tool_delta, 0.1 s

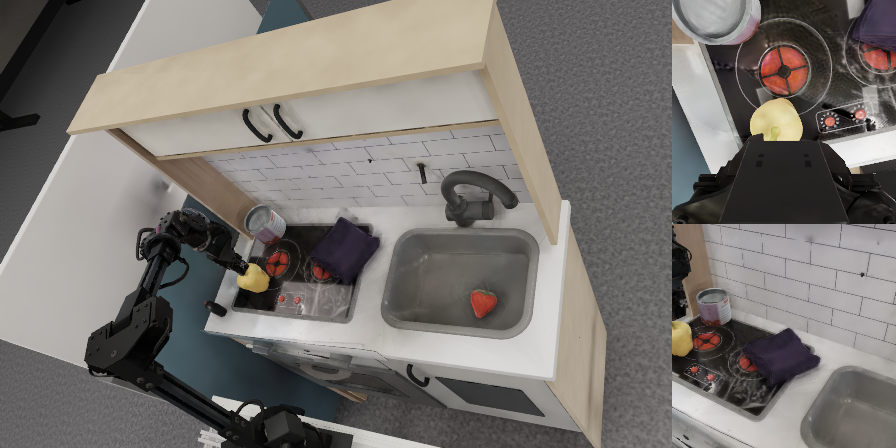R -568 666 463, -1 100 1, 85 2 -52, 29. Camera 767, -40 74 54, 88 48 0

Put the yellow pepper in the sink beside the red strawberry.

R496493504498500500499
